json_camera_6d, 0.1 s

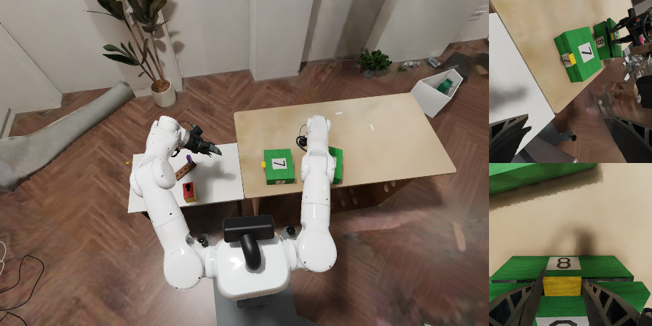R 370 -34 1401, 16 50 85, 20 -86 47, 36. L -138 -39 1229, 73 36 59, 63 -3 -77, 79. Camera 1316, -2 -48 -88
{"right": {"position": [0.370, -0.034, 1.401], "rotation": [-0.967, -0.097, 0.236, 0.200, -0.862, 0.466], "gripper": 0.036}, "left": {"position": [-0.138, -0.039, 1.229], "rotation": [0.261, -0.934, 0.246, 0.635, -0.026, -0.772], "gripper": 0.079}}

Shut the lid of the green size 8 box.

{"right": {"position": [0.368, -0.024, 1.423], "rotation": [-0.970, -0.107, 0.220, 0.200, -0.864, 0.463], "gripper": 0.033}, "left": {"position": [-0.138, -0.039, 1.229], "rotation": [0.261, -0.933, 0.246, 0.635, -0.026, -0.772], "gripper": 0.079}}
